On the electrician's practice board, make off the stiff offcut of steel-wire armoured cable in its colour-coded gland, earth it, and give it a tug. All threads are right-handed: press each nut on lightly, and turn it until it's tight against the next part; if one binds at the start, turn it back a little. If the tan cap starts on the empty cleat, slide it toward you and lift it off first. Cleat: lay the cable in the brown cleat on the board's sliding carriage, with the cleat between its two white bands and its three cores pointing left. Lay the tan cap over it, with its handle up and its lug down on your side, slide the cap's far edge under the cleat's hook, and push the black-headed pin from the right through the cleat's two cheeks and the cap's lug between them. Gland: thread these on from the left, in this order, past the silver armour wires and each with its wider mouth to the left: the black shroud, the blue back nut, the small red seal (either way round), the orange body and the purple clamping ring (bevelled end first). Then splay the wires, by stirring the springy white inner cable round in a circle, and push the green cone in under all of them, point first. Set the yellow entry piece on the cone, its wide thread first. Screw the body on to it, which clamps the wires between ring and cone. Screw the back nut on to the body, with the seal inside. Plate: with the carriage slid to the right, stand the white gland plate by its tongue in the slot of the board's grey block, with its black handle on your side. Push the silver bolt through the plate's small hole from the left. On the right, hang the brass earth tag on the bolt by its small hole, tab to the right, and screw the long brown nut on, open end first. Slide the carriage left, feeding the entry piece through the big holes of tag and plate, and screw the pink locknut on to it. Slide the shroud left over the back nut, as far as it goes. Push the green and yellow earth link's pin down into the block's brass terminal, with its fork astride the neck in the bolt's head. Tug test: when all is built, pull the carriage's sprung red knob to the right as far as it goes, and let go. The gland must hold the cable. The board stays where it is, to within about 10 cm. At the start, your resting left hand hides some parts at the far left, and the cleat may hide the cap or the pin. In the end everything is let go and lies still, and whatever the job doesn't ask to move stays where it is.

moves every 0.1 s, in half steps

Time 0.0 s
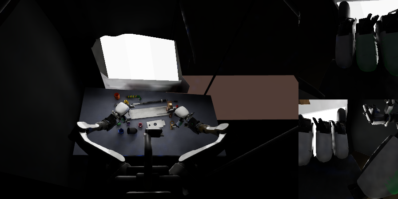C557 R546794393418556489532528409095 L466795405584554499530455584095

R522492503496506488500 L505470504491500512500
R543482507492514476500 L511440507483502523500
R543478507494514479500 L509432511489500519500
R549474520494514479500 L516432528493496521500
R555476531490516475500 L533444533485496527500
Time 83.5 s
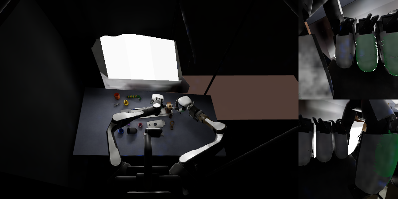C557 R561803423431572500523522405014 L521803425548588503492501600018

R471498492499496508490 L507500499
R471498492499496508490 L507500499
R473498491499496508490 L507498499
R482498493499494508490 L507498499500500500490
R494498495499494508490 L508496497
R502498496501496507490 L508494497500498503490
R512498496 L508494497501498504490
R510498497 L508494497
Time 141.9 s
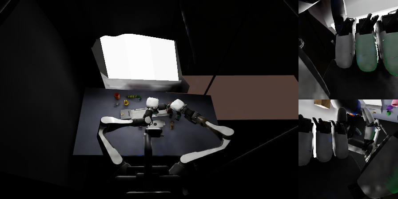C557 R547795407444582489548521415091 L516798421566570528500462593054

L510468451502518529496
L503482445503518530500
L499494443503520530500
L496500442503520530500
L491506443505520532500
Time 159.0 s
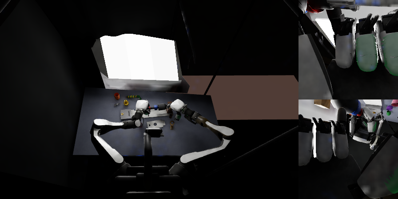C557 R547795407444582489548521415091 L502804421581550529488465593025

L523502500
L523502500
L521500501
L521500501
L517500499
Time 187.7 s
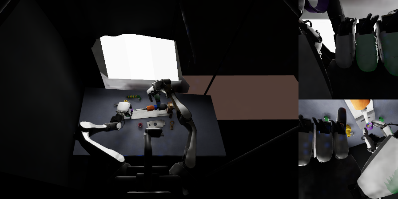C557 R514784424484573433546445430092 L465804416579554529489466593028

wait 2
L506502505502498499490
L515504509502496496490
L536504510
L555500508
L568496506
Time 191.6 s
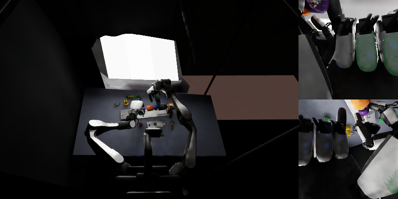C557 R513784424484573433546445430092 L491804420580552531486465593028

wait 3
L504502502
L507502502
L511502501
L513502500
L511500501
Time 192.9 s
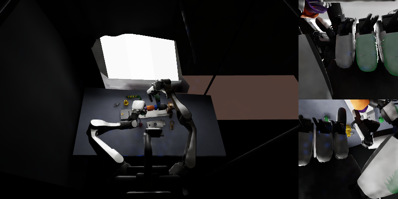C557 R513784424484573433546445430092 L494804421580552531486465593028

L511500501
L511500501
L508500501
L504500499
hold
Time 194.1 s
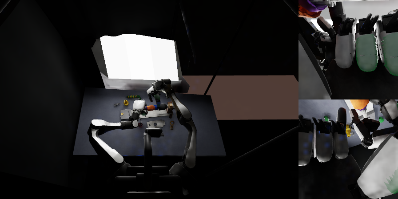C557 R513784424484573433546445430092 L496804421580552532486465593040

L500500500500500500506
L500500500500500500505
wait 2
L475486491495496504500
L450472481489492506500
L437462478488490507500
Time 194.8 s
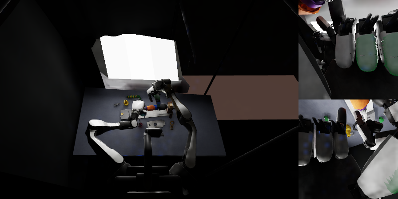C557 R513784424484573433546445430092 L492802418577556530485470594042

L426464479491488507500
L422470474491488507500
L422478472488490507500
L420484471488488507500
L418486470489488509500
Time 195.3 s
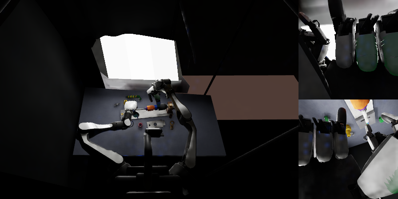C557 R513784424484573433546445430092 L476798411571564530479478595042

L418488470489488509500
L420494469489488509496
L420496469489488509500
L421500467489488509500
L421506467489488509500
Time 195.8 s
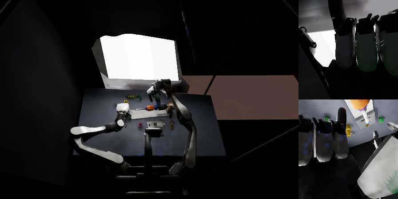C557 R513784424484573433546445430092 L461797404565570529473486595042

L419512467489488511500
L421514467489488511500
L427524468487488510500
L430530468487488510500
L437534471487490510500
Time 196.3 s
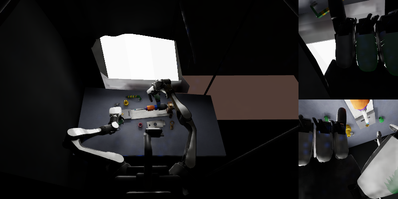C557 R513784424484573433546445430092 L444803396557578527464494593042

L455524482491494507500
L470526488492496506500
L479530493495494506500
L482532493495494506500
L492530493494496502500
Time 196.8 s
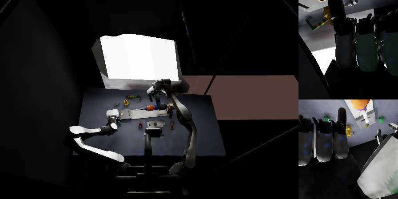C557 R513784424484573433546445430092 L438808394552582526460496592042

L495526494
L494520495497498502500
L492518496496498505500
L493516498
L493516498497498502500
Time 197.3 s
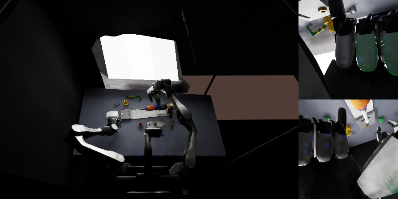C557 R513784424484573433546445430092 L437813393551583524459499591042

L493514498
L497508500
L499504498
hold
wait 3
L498514501
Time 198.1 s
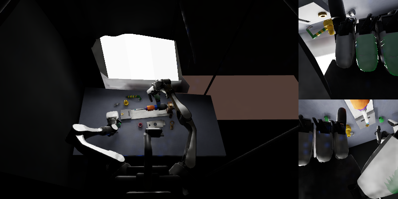C557 R513784424484573433546445430092 L436815392550583524458499591042

L498524501
L499528498
L500520497
L502516499
L500514500
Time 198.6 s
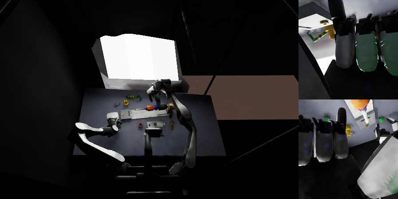C557 R513784424484573433546445430092 L436819392550583524458499591042

L500516500
L500518500
L500518500
L500512500
L502506499499502498460
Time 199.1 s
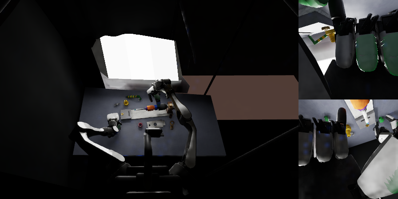C557 R513784424484573433546445430092 L436822392550583524458500591035

L500502500499502498460
L497500500500500500472
L497500500498500501481
L497500500498500501481
L500500500500500500481
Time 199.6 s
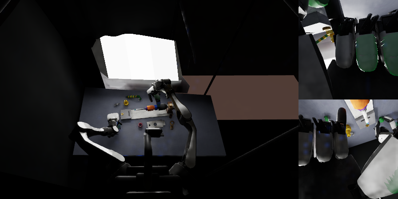C557 R513784424484573433546445430092 L437822392550583523459500591022

hold
hold
hold
hold
L516468521512510496490
L532438541524520492490
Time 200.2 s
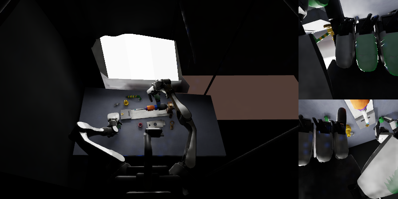C557 R513784424484573433546445430092 L438820394553581524463497593022

L539432553528522491490
L536444553525518493490
L537458547521514494490
L545464548519516492490
L549470550521516491490
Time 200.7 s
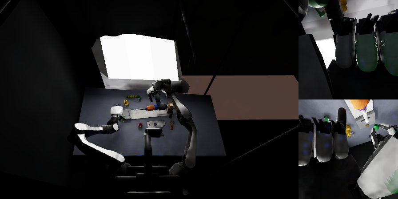C557 R513784424484573433546445430092 L448808406562573530477481595022

L548476546518516491490
L533486530511510494490
L530492522509508495490
L532494521511508494490
L533496520509508495490
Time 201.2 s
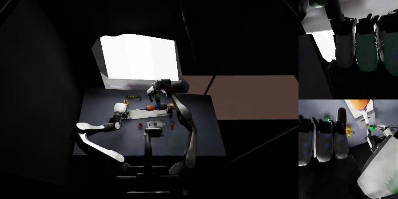C557 R513784424484573433546445430092 L455806412567567531484472595022

L528496516508506497490
L524496512508504497490
L521496511508504497490
L519496511505504496490
L517498509505504496490
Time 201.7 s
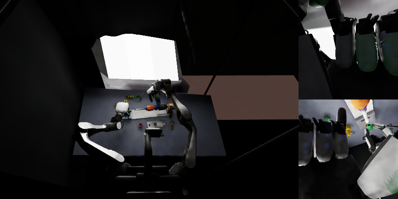C557 R513784424484573433546445430092 L460805415570564532487468594022

L517496509506504498490
L515498509
L509498505
L505496504
L504496502
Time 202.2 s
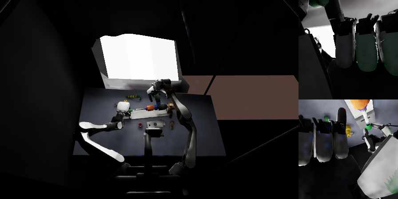C557 R513784424484573433546445430092 L461805416570563532488466593022

hold
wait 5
L507498502502500496490
L515496503502500493490
L517500502
L517500502
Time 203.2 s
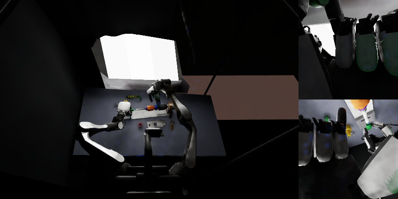C557 R513784424484573433546445430092 L464804417572561533487465593022

L515500503
L514500502
L514500502
L511498501
L513498500
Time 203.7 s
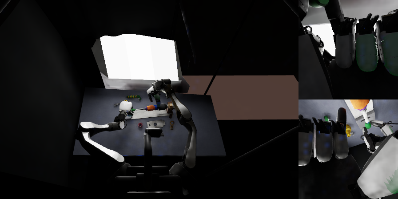C557 R513784424484573433546445430092 L467804417572561533487465593022

L513500500
L513502500
L512504503
L512502503
L512500503
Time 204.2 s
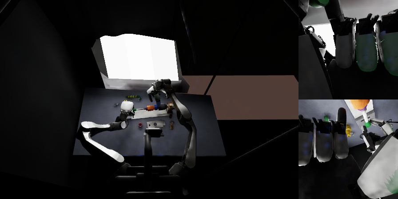C557 R513784424484573433546445430092 L469804417572561533487465593022

L511498501
L511500501
L507500499
L504500499
hold
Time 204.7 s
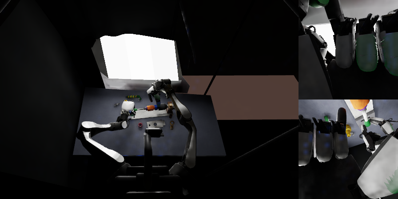C557 R513784424484573433546445430092 L471804418572561533487465593022

hold
L511498501484500502490
L524496504470502503490
L528490494475488497490
L528490481485476491490
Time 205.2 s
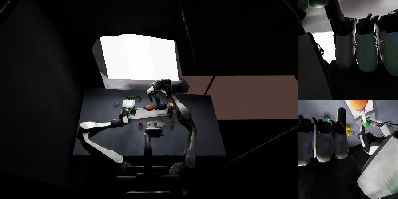C557 R513784424484573433546445430092 L471804418568567530480478596022

L529496470487470490490
L531498465488470491490
L530484480486484505490
L527472492482498519490
L523466510486514521490
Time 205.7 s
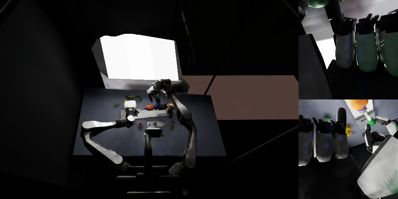C557 R513784424484573433546445430092 L472802414555578530467486594022

L522468521492524519490
L521476527494534512490
L518482529494538505490
L516492531495540494490
L518500529496542485490
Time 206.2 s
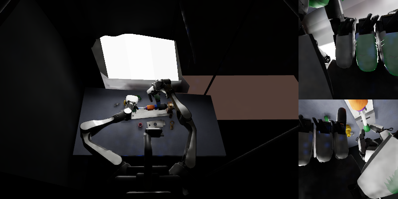C557 R513784424484573433546445430092 L472798420553584512494489599022

L516510523497538477490
L503520523498532474490
L492530516497524470490
L492534509497518467490
L493538498500506467490
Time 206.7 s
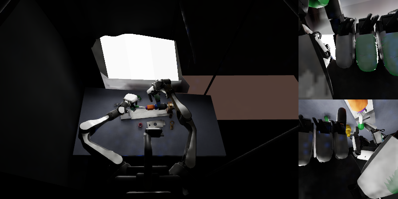C557 R513784424484573433546445430092 L474802425574568500511489599022

L493544491499498463490
L495546481500488464490
L496544475500480470490
L498532468498472481490
L501520466496466488490
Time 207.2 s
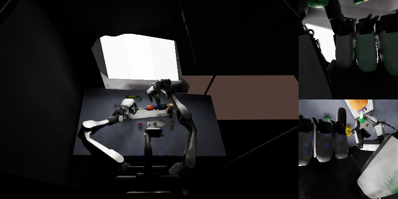C557 R513784424484573433546445430092 L475808421587547513492487599022

L506508462494464495490
L508498461491464502490
L509488465490468513490
L508480468490472520490
L510472477491480525490
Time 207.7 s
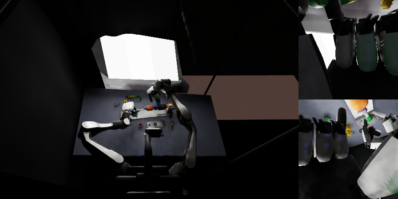C557 R513784424484573433546445430092 L474807415576556533467490594022

L511468484491486527490
L514466495491496530490
L512466503492504532490
L510478513495518514490
L508492519499524496490
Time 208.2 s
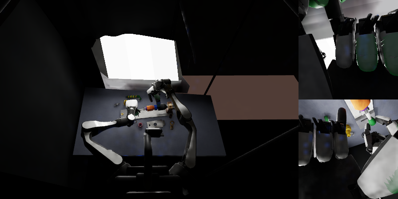C557 R513784424484573433546445430092 L476801414561575527472488595022

L498502520499524493490
L485502514500514497490
L486506511501510494490
L489510511501512489490
L489514511501512489490
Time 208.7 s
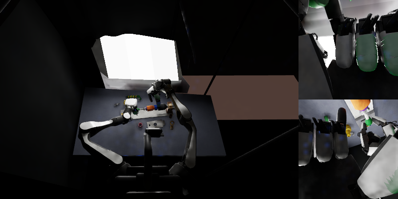C557 R513784424484573433546445430092 L476802417570569519484489598022

L487516510501512489490
L488510507501508494490
L487506503
L491502502
L493500501
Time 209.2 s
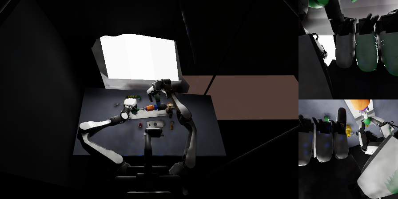C557 R513784424484573433546445430092 L475804418574566515489490599022

L494500502
L494500502
L494500502
L496500501
hold
hold
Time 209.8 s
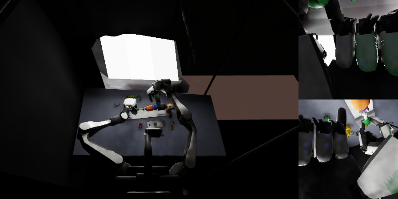C557 R513784424484573433546445430092 L475803418573566515489490599022

hold
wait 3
L518502501499500506490
L538502503499500508490
L540500502
L546500497
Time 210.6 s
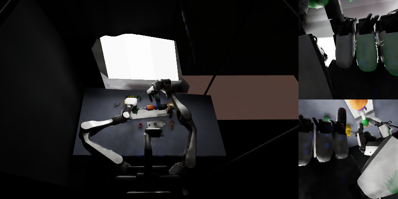C557 R513784424484573433546445430092 L475804420568571518487488598022

L548502496
L548500496499504496490
L552496495499506493490
L556494494498506491490
L562494495497506490490
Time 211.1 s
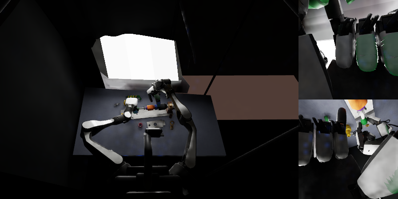C557 R513784424484573433546445430092 L475805421565573519485488598022

L566492494499508488490
L566490494499508488490
L569490492499510488490
L571490490500510487490
L575490490499510486490
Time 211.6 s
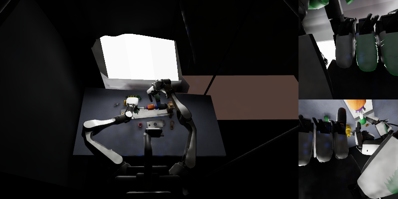C557 R513784424484573433546445430092 L476805422564574521483487598022

L577490488499510486490
L574490488497512487490
L572490485497512487490
L569490484497512487490
L569490484497514487490
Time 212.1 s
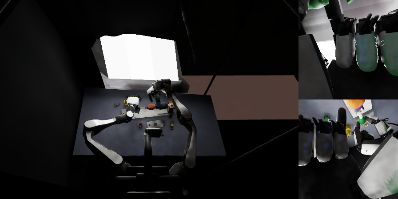C557 R513784424484573433546445430092 L477805422564574521482487598022

L569490484499514486490
L567490486498514484490
L568492483496512485490
L559492485497512490490
L524498492499506496490
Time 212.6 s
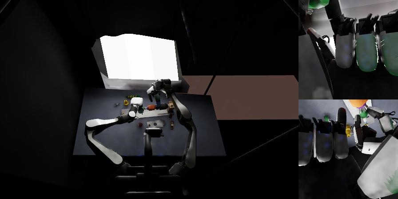C557 R513784424484573433546445430092 L487803420570570516488489599022

hold
L494502499
L494502499
L494502499
L494502499
